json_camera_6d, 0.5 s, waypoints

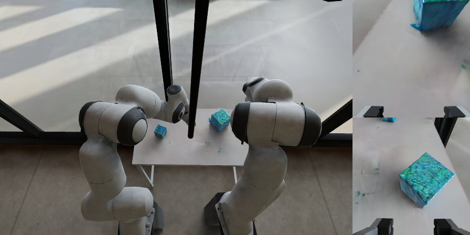R 376 -9 1104, -45 39 81, 19 -84 51, 38. L 63 0 1148, 26 47 85, 42 73 -53, 54. Camera 1132, -3 -51 -86
{"right": {"position": [0.376, -0.009, 1.104], "rotation": [-0.872, -0.386, -0.302, 0.194, -0.838, 0.510], "gripper": 0.038}, "left": {"position": [0.063, 0.000, 1.148], "rotation": [0.871, -0.492, 0.008, 0.419, 0.734, -0.534], "gripper": 0.054}}

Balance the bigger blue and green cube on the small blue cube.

{"right": {"position": [0.360, -0.012, 1.160], "rotation": [-0.878, -0.377, -0.295, 0.196, -0.845, 0.497], "gripper": 0.040}, "left": {"position": [0.198, -0.034, 1.180], "rotation": [0.864, -0.134, -0.485, -0.154, 0.847, -0.508], "gripper": 0.038}}
